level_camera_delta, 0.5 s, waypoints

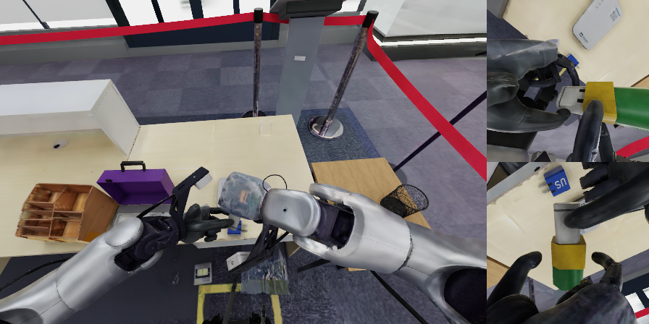R -20 417 170, -2 85 53, -90 -24 36, 64, tips 72 71 134, 63 154 132, 38 110 68, 21 117 74, -1 120 70. L -46 458 146, 98 10 -15, 1 -84 -54, 40, tips 54 -96 136, 44 -151 138, 17 -116 74, -1 -125 83, -22 -128 77. Camera 638, -3 82 58, 100 3 0

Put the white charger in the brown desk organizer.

R499513506500500500504t500501500i500500500 L500500500500500500487t500500500i500500500m500500500
